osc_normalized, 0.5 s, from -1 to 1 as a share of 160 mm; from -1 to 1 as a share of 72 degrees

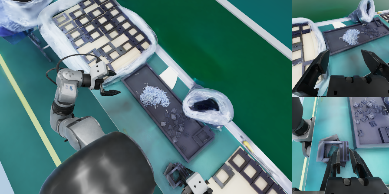R 164 -151 37, 2 71 -71, 100 -2 0, 24. L 157 277 124, 74 -34 -58, -36 -93 9, 80. Camera 107 16 663, 19 25 -95, 80 -61 0

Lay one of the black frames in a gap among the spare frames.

[0.003, 0.004, 0.048, 0.002, -0.001, -0.001, 0.71, 0.000, 0.000, 0.000, 0.000, 0.000, 0.000, -1.00]
